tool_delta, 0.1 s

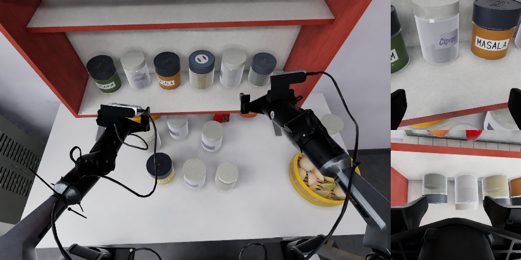R 183 513 422, -15 52 84, -99 -2 -16, 98. L -203 546 398, 15 33 93, 99 0 -16, 98. Camera 803, -1 86 51, 100 1 0

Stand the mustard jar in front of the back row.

R557468445499498499501 L438526438486488506501
